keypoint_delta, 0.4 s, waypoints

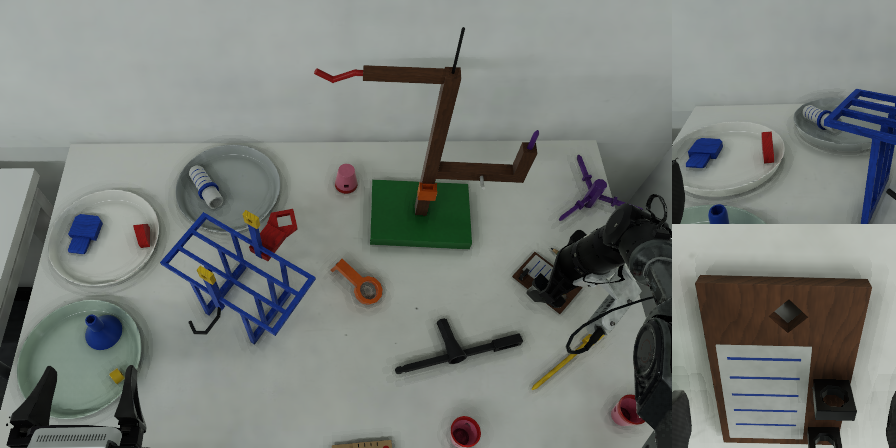R 344 879 410, -18 97 18, -69 1 -72, 81. L -294 713 195, -2 8 100, 100 2 2, 89. Camera 912, 0 87 50, 100 0 0

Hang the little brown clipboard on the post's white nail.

R498519503497500494503499501
